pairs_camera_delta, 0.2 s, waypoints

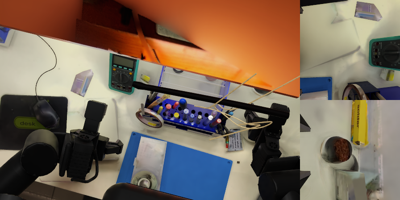R 348 33 1153, 20 -58 79, 97 24 -7, 65. L -145 109 1079, 9 -12 99, 96 26 -6, 107. Camera 1192, 0 -21 -98

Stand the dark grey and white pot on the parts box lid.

R: position x=-5 y=-4 z=+15 rotation rx=-1.3 ry=-1.3 rz=+2.4 grip=+1 | L: position x=+0 y=+0 z=+0
